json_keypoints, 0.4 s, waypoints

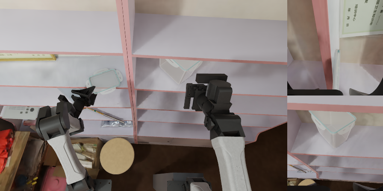R 338 -221 837, 77 2 -64, 3 -100 0, 74. L 480 264 612, 96 -26 -9, 9 -1 100, 61. Camera 52 -3 1465, 43 -1 -90, 2 -100 2
{"right": {"points": [245.9, -223.1, 914.1, 337.0, -173.9, 837.3, 339.4, -267.9, 837.4]}, "left": {"points": [364.3, 295.4, 622.6, 483.3, 263.7, 652.1, 476.1, 264.6, 571.6]}}

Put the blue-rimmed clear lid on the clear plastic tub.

{"right": {"points": [246.0, -223.1, 914.1, 337.0, -173.9, 837.2, 339.4, -267.9, 837.3]}, "left": {"points": [364.4, 295.4, 622.4, 481.7, 264.1, 631.6, 478.0, 264.6, 591.3]}}
